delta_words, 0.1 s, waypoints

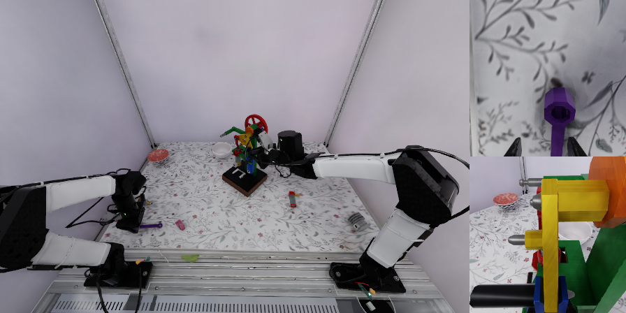R 64 438 556, -69 31 65, 68 0 73, 18. L -402 633 340, -10 99 -5, -14 4 99, 36. Camera 666, -1 64 77, 100 2 0

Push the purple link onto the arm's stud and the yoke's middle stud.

R down 1 tipaway 0 close 3 L left 2 down 4 away 9 tipaway 2 cw 1 close 1
